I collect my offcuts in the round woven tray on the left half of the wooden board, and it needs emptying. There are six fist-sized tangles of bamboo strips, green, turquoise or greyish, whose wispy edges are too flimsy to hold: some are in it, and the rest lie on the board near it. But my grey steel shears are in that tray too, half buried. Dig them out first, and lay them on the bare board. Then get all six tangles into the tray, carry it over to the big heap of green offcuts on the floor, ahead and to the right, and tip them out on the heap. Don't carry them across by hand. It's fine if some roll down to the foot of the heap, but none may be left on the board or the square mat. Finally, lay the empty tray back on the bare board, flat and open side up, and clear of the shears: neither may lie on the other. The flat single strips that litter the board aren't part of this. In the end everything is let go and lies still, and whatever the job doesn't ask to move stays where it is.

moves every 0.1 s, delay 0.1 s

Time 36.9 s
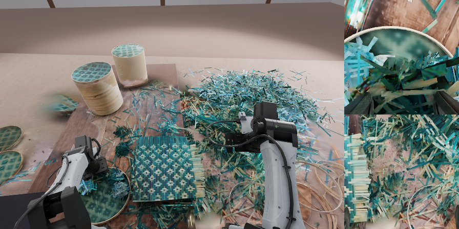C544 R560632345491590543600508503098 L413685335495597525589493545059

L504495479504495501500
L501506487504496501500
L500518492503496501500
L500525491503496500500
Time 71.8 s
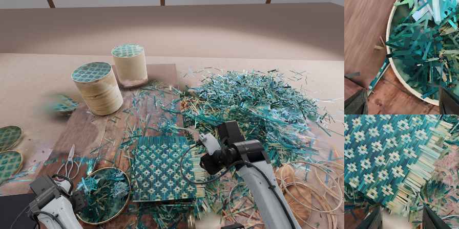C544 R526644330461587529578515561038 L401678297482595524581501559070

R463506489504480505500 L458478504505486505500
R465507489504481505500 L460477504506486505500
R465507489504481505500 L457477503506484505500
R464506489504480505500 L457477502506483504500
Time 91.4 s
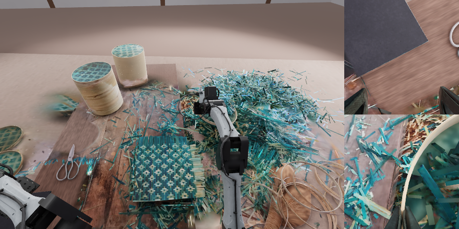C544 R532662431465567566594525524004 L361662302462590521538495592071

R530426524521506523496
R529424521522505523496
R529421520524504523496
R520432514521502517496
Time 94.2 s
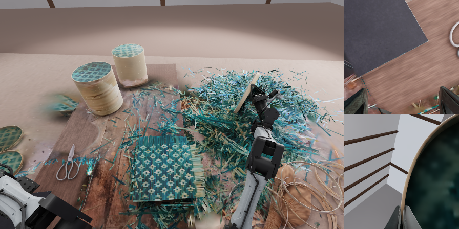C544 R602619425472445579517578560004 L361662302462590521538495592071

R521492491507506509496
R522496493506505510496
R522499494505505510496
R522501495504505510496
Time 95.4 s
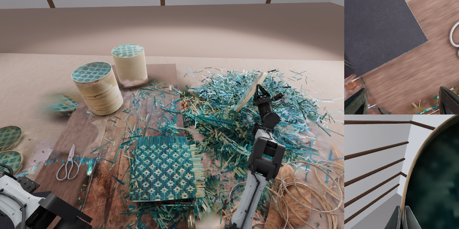C544 R608617421480436574512574567004 L361662302462590521538495592071

R506498499
R502499500
hold
R498499500
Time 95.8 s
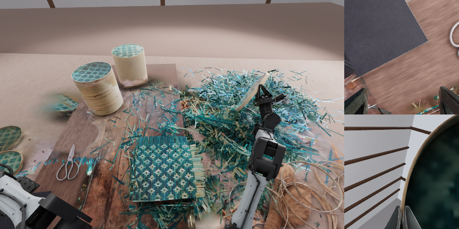C544 R610617421484435574512574567004 L361662302462590521538495592071

R498499500
R498499500
R498499500
R498499500
R498499500
R498499500
R498499500
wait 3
R484499502497499493496
R469498504495499487496
R466498504494499486496
R456493504493498483496
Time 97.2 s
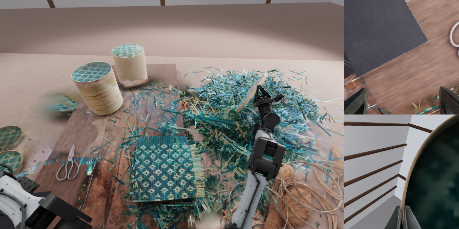C544 R609619421481437575515574566004 L361662302462590521538495592071

R449483501494498480496
R455478498496499481496
R455478498496499479496
R455484500494499478496
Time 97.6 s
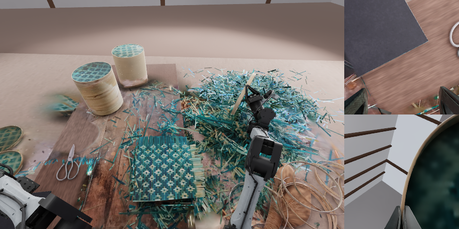C544 R594619425468449580524577559004 L361662302462590521538495592071

R461491501493500481496
R457494501492499481496
R454495501492499480496
R460495500493499481496
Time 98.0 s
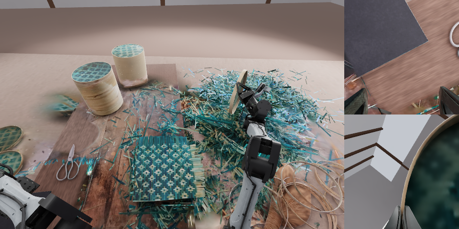C544 R581617427458461582537575554004 L361662302462590521538495592071

R458495497493499480496
R457496496493499479496
R463495495494500481496
R460494493494499480496
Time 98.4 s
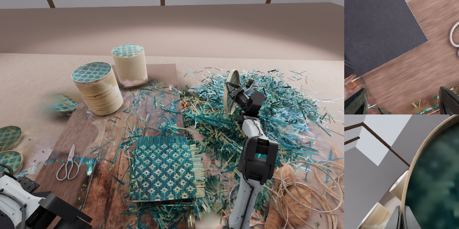C544 R568618430451476584548573549004 L361662302462590521538495592071

R458494492494499478496
R466491491496500480496
R464489489498499481496
R463491487499498482496
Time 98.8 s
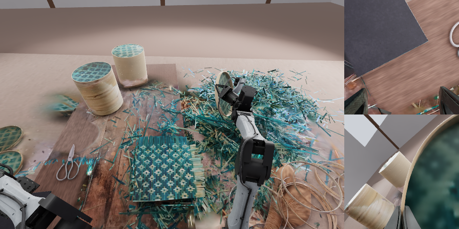C544 R554622430444493583558569544004 L361662302462590521538495592071

R461493486499498482496
R458495484499497482496
R458496482499497482496
R460495480500496483496
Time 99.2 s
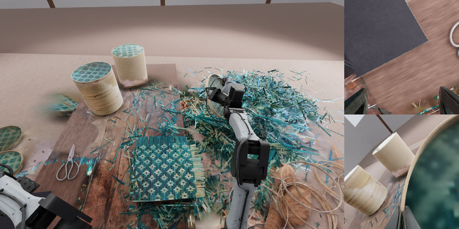C544 R541627429440507580565562543004 L361662302462590521538495592071

R473490483502498486496
R475491482502498487496
R474493481502498486496
R468496479502497485496
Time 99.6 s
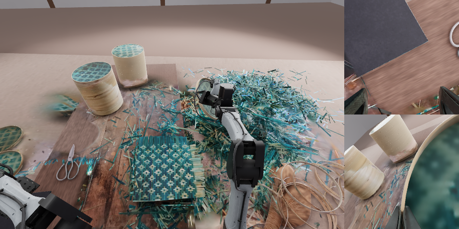C544 R529632426438519576570556544004 L361662302462590521538495592071

R472494480502497488496
R472497480501496488496
R473502479500497487496
R470506478500496486496
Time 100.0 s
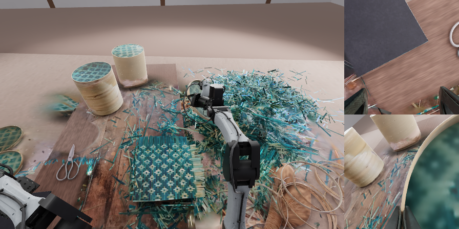C544 R518634423436526572573550547004 L361662302462590521538495592071

R476500481501497488496
R474501479500496488496
R474502478500497487496
R471504477500497486496
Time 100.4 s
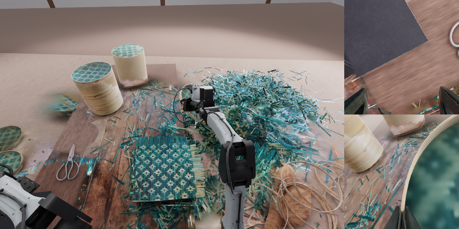C544 R508640420436536568576543549004 L361662302462590521538495592071

R476498480501497488496
R476498478501496488496
R477498478500496487496
R474499476500496486496
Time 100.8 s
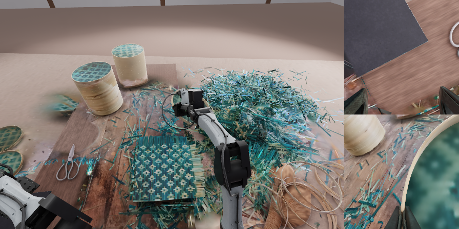C544 R497647414437547562578536552004 L361662302462590521538495592071

R479496480501497488496
R478501476500496488496
R479505474499496486496
R477507472498496485496
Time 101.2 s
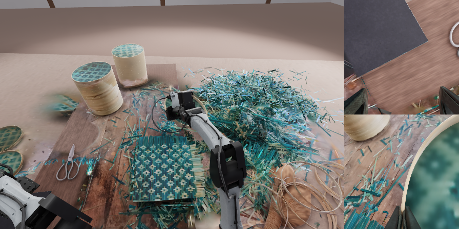C544 R487650408440555557578529555004 L361662302462590521538495592071

R481502477499497488496
R481503475501492491496
R482508473501488493496
R483510472501486494496
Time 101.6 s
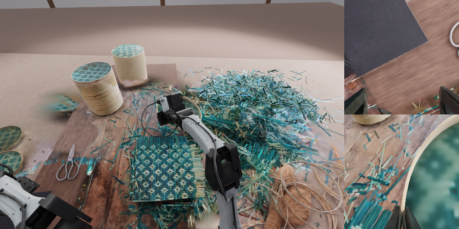C544 R478652400441562552577522560004 L361662302462590521538495592071

R482511465501484494496
R476507458502481496496
R475502457503480497496
R476493456505479499496
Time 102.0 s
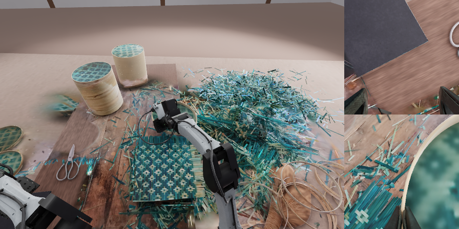C544 R472660392439567542569518570004 L361662302462590521538495592071

R477486456506479501496
R479484457506480501496
R479485455506479501496
R479487453506479501496
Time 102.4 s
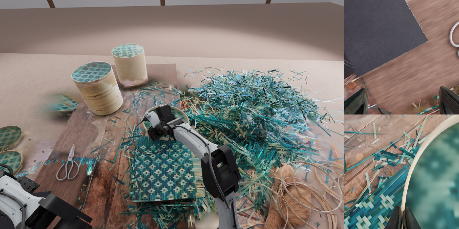C544 R465662380434568531556517581004 L361662302462590521538495592071

R481489452505479501496
R481489452504479501496
R481489451504479501496
R483490451504479501496
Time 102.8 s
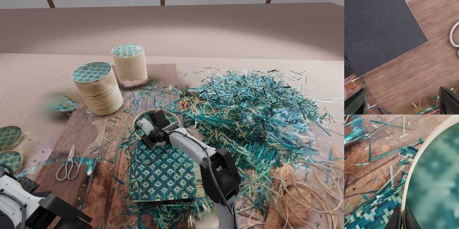C544 R458663368430569520539514591004 L361662302462590521538495592071

R485493448503479500496
R485494447502479499496
R486494447502479499496
R487495446501479499496
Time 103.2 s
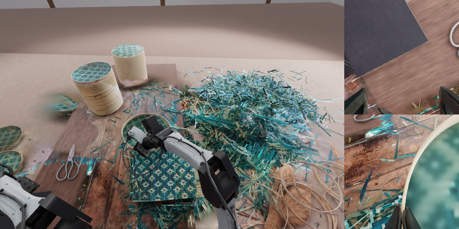C544 R451664356428569508522511597004 L361662302462590521538495592071

R488495446501479499496
R490496447501479499496
R489496447501479499496
R489497446501479499496
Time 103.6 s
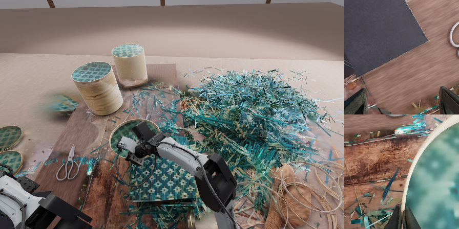C544 R445665342429571496503509600004 L361662302462590521538495592071

R489497448500480498496
R489497449500479498496
R488498450500479498496
R487501452500480498496
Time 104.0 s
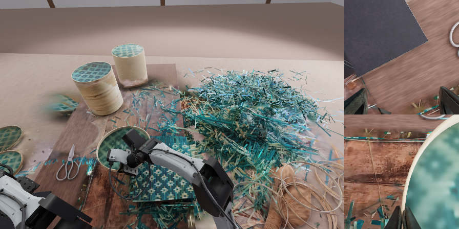C544 R440665328433572484484507598004 L361662302462590521538495592071

R487506451499480497496
R488509450498479496496
R488508452498480496496
R489509452498479496496
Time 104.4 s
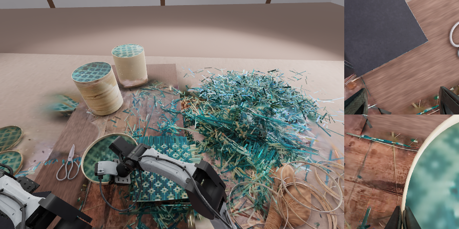C544 R433667316438574473466506594004 L361662302462590521538495592071

R491512451499478496496
R494512457498480496496
R498522462498484496496
R500529467497488497496
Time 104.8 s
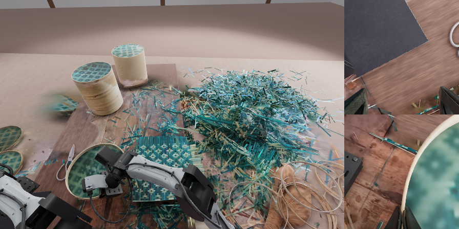C544 R428670304446575463449505586004 L361662302462590521538495592071

R503526476497492497496
R503534480497495498496
R503540485497496499496
R503535488497497500496
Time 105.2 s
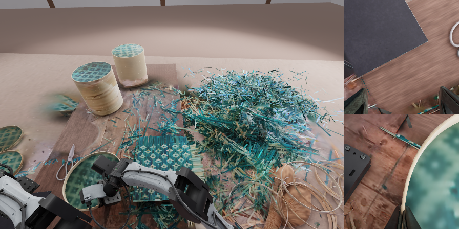C544 R427678298450577460444507583004 L361662302462590521538495592071

R501537489497498500496
R500534489498498501496
R500531489498498501496
R501530489498498500496
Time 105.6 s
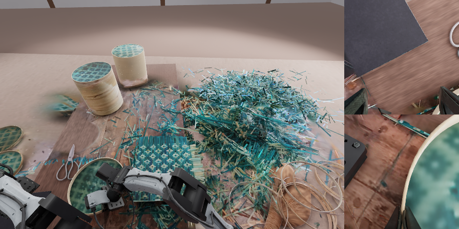C544 R428689297450577459443507582004 L361662302462590521538495592071

R501526490
R502523491
R504521491497499499496
R505518491497499499496
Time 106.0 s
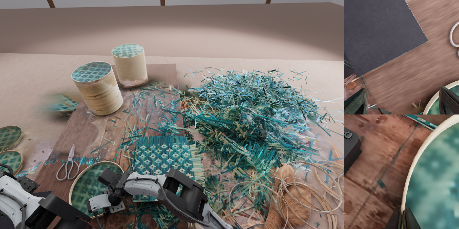C544 R427697296450576459443506582004 L361662302462590521538495592071

R505515491497499499496
R505514491497499498496
R505514491497499498496
R506516491497499498496
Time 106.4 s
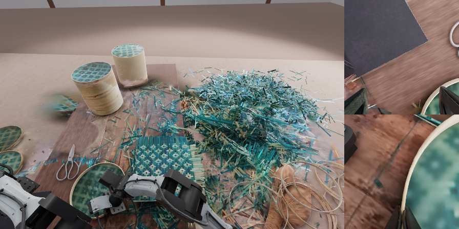C544 R427699296449576460443505582004 L361662302462590521538495592071

R507516491497499497496
R508514491497499497496
R507511491497499497496
R507508491497499497496
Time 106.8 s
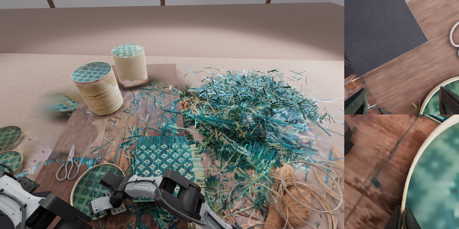C544 R427702296449576460443505582004 L361662302462590521538495592071

R507507492497499497496
R508508492497499497496
R508508492497499497496
R507507492497499497496
R505504493497499498496
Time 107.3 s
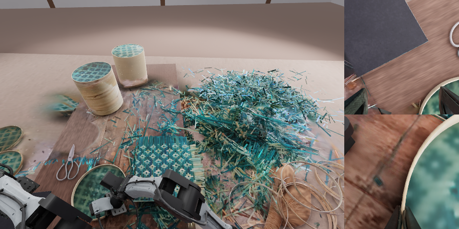C544 R427703296449576459442506582004 L361662302462590521538495592071

R504503495497500498496
R504503496
R504503498
R504503498
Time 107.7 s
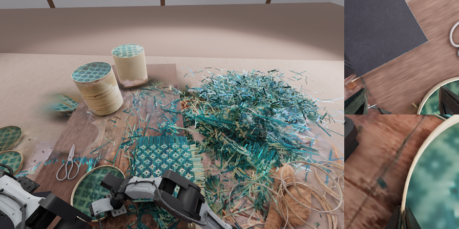C544 R427703295449575458442507581004 L361662302462590521538495592071

R504503499
R504503498
R504503499
R504502499
R504502499
R504502499
R503502499
R503502500
R503502500
R503502500
R502502500
R502501500
R502501500
R502502500500500499534
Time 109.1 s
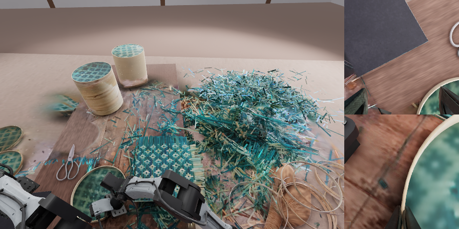C544 R427703294449575457442507581004 L361662302462590521538495592071

R502501500500500499534
R499499501501499501523
R495499506504500502500
R494499507505500503500
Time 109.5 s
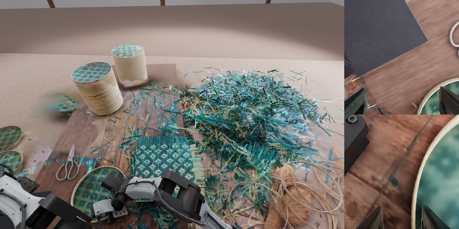C544 R429703292452575454442513581037 L361662302462590521538495592071

R494499507505500503500
R496487508504500502500
R496475509504500502500
R501461512503500502500
R505449513503500503500
R514434520503499506500
R518420526503499509500
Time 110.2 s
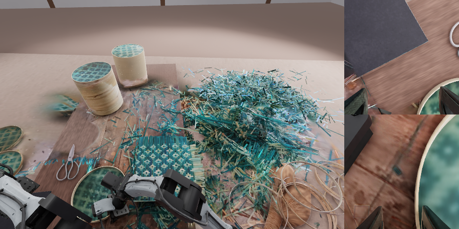C544 R433701294457578455444517581037 L361662302462590521538495592071

R510429521503498511500
R512431518503497511500
R517433515501496509500
R513445509500496508500
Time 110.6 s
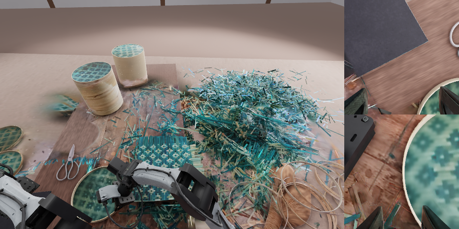C544 R440686302456579458446514583037 L361662302462590521538495592071

R504452505500496510500
R497463500501496511500
R493470497500496510500
R491470497500496511500
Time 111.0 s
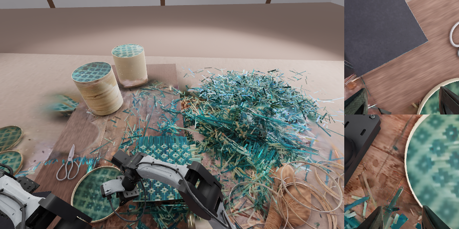C544 R444681305457580458446515583037 L361662302462590521538495592071

R490470497501496511500
R491472498501497510500
R492477500501498508500
R495487500501499505500
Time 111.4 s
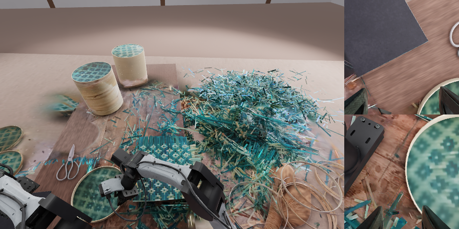C544 R443675304453577457443511582037 L361662302462590521538495592071

R497498500
R499504501
R499504501
R500505501
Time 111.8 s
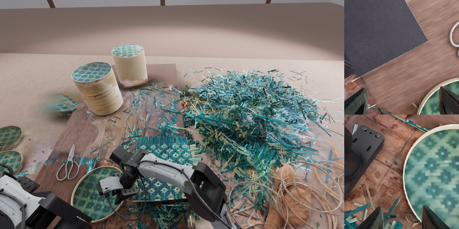C544 R442672304450575457442509581037 L361662302462590521538495592071

R500505501
R500505500
R501505500
R502505500
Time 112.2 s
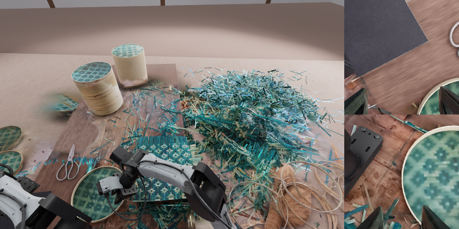C544 R442672304450575457442508581037 L361662302462590521538495592071

R502505500
R502505500
R501504500
R501503500
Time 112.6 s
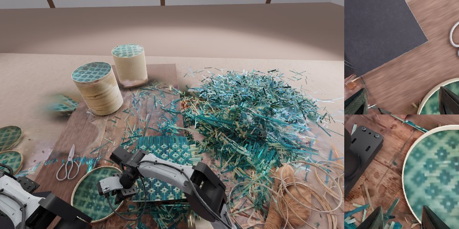C544 R442673304450575457442508581037 L361662302462590521538495592071

R501503500
R500503500
R500502500
hold
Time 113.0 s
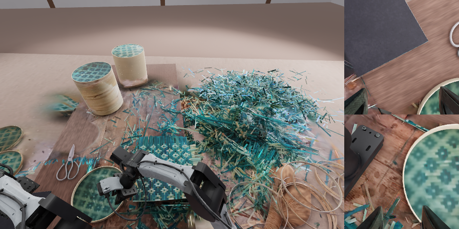C544 R442673304450575457442508581037 L361662302462590521538495592071

hold
hold
hold
hold
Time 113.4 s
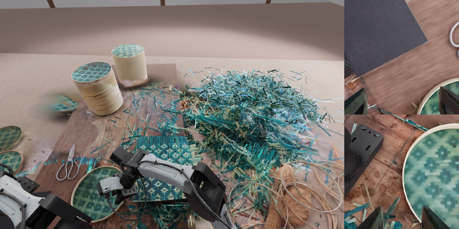C544 R442673304450575457442508581037 L361662302462590521538495592071

hold
hold
hold
hold
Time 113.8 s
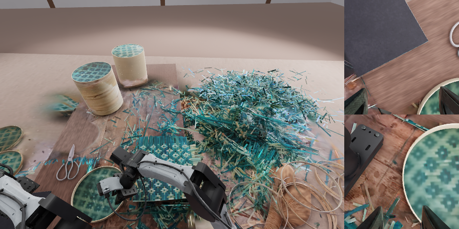C544 R442673304451576457442508581037 L361662302462590521538495592071

done
